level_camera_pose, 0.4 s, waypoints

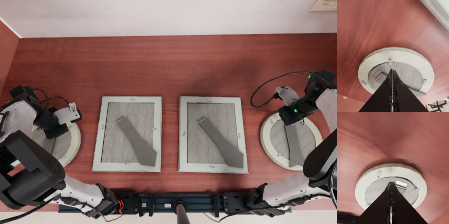R 440 737 244, 4 100 5, 91 -6 41, 0. L -422 738 204, -5 100 3, 53 5 -85, 0. Camera 795, -1 94 34, 100 2 0
R610684311504600505591494541000 L394684301495600503553505415000

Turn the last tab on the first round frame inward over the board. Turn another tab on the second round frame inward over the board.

R603684310503600507587494549000 L393683285497600504550505413000
